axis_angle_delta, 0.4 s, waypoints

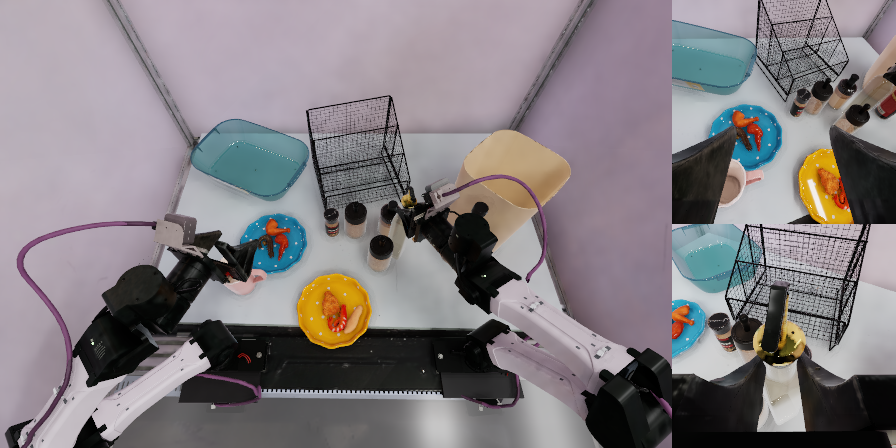R 293 -133 220, 87 49 -10, 49 -87 0, 27. L 167 224 310, 93 -36 -10, -34 -92 19, 86. Camera -124 8 849, 51 3 -86, 1 -100 -3

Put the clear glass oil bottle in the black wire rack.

right position: -1.7 -1.4 3.1; rotation: 0.01 1.00 -0.03 0.5; gripper: 0.0
